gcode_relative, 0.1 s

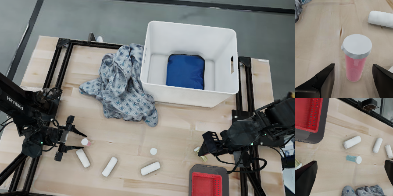R -145 -225 217, -39 51 -77, -14 79 60, 77. L -133 244 35, -4 -86 -51, -100 7 -4, 42. Camera -230 -25 873, 36 3 -93, 11 -99 2

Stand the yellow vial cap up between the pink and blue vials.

T1 G91 G1 X0.0 Y0.0 Z0.0 A0.0 B0.0 C0.0 S77.9
T2 G91 G1 X0.5 Y5.4 Z4.0 A0.3 B-0.1 C-0.1 S44.1
